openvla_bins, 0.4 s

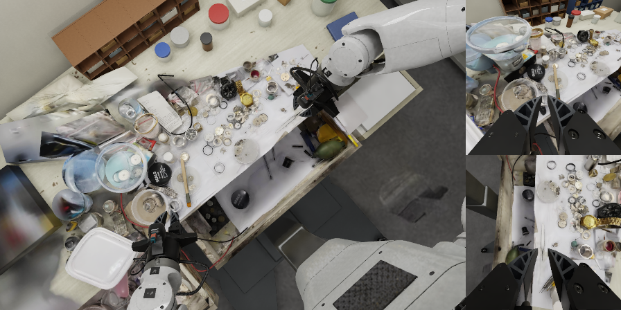R 190 -129 832, -26 34 90, -65 -75 10, 19. L -165 155 776, -10 -53 84, 99 -17 2, 20. Camera 895, 0 -12 -99

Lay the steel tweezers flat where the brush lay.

131 126 124 128 128 128 63 128 128 128 128 128 128 65
